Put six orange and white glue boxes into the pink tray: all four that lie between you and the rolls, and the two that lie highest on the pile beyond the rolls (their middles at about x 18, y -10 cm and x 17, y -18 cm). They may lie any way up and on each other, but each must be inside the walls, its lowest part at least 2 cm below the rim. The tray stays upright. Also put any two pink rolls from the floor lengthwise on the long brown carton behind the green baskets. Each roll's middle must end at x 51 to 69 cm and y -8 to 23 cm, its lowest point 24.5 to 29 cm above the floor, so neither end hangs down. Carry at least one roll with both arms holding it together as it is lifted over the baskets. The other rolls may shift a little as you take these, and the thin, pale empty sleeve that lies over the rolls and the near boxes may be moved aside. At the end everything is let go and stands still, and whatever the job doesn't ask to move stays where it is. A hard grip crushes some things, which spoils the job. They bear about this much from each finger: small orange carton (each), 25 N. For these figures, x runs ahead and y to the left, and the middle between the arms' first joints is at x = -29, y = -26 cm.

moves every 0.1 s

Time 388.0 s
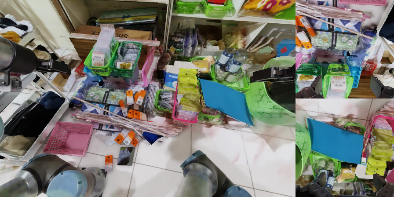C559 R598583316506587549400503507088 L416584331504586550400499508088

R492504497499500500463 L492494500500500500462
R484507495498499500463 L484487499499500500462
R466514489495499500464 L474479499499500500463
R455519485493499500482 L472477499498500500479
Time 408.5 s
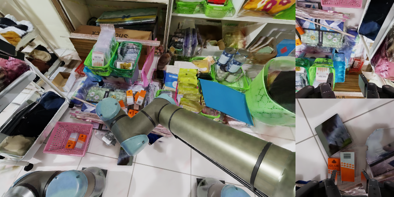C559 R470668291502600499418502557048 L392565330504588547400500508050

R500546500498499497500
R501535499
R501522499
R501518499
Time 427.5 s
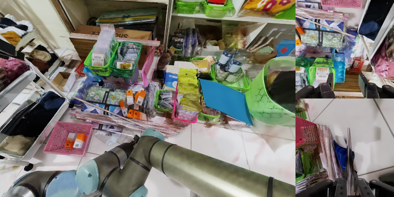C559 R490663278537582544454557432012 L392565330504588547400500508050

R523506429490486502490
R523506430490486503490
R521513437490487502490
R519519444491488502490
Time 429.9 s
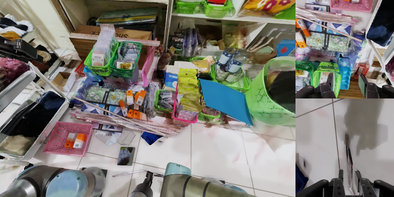C559 R502672242521592533472538412024 L403573334505592539400503505050

R541457520485497508500 L553541518488496497500
R554460530482496510500 L557544519487495496500
R554460529482496510500 L557543519487495496500
R550464527484496510500 L557544519487496496500
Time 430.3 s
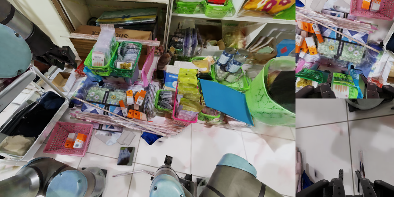C559 R520657251508599513473515405024 L424589341507597525400508498050

R544467524485497508500 L557543519487496497500
R531476518490498506500 L557545519487496497500
R522483512493499504500 L556545519487495497500
R510492505497499502500 L553548517488495496500
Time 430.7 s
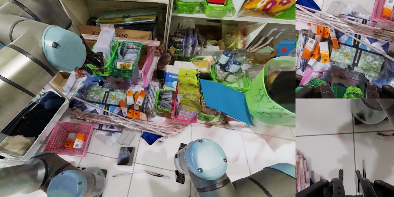C559 R531649257500600501475501403024 L444605347510599509401511491050

R504496503 L550552515487495496500
L544558511490497497500
L540562508491498498500
L531559504494498498500
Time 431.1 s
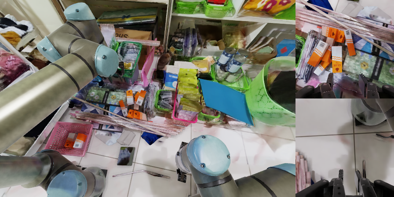C559 R532648258500600500475500403024 L460626351513599497402513486050

L525555503494498498500
L516540501496498499500
L512530500
L505513500
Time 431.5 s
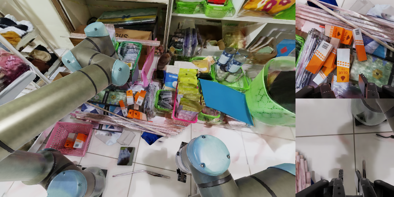C559 R532648258500600500475500403024 L466640351514599493402513483050

L502507500
hold
hold
L502511499
L504522499500500499500
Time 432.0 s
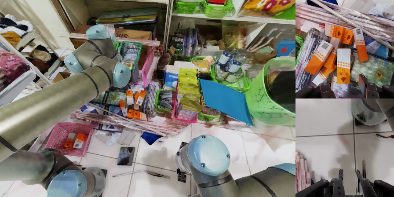C559 R532648258500600500475500403024 L466642351515599493402513483050

L506538497
L508545497501500499500
L507540497
L505530498
